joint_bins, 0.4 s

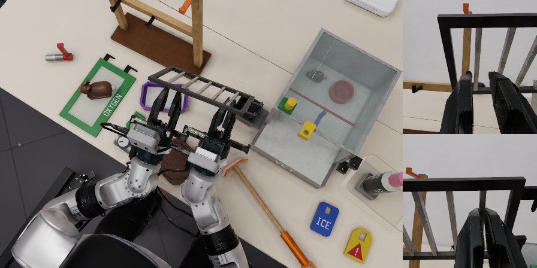R joints -35 -1 43 1 -9 -9 -44, 341 27 240, 79 14 59, 13 -99 6, 5. L joints -9 21 -29 -32 -5 1 46, 316 130 210, 90 15 41, 13 -99 7, 17. Camera 145 -36 849, 20 12 -97, 52 -85 0

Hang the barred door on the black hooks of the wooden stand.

128 128 128 128 128 128 128 0 113 127 137 136 118 135 122 51
